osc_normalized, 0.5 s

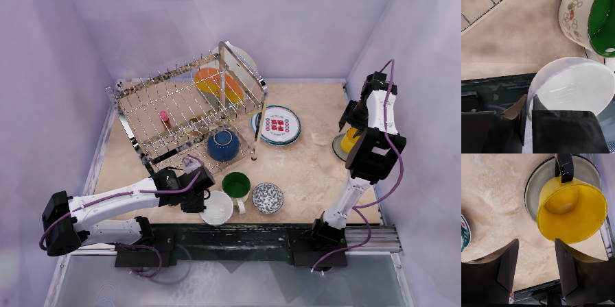R 393 -459 131, 21 -13 -97, -49 -87 1, 49. L 92 106 109, 26 -20 -94, -1 -98 20, 7. Camera -172 8 955, 49 0 -87, 0 -100 0

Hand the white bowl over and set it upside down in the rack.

[-0.163, 0.345, 0.120, 0.307, -0.118, -0.089, -0.14, -0.030, -0.150, 0.202, -0.385, -0.240, -0.047, 1.00]
